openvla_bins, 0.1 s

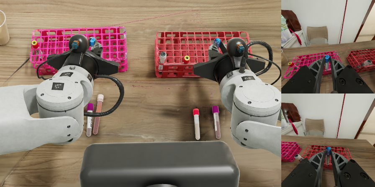R 176 -113 835, -8 -59 81, 100 -7 5, 14. L -111 -119 836, 10 -58 81, 99 12 -4, 15. Camera 852, 2 -46 -89

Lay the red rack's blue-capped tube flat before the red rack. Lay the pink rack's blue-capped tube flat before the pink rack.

123 138 126 104 131 129 23 120 137 126 106 125 126 26
